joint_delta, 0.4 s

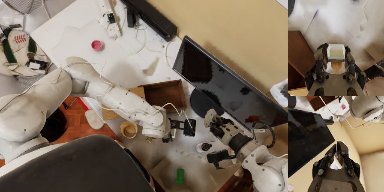R joints 35 -53 -47 -93 -139 37 -18, 447 -17 333, 3 89 -45, -80 29 52, 0. L joints 40 -65 -12 -95 40 22 -61, 365 18 28, 24 -24 -94, -70 -71 0, 46. Camera 200 -2 1041, 17 22 -96, 79 -61 0

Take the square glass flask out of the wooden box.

L507493505516502494512454
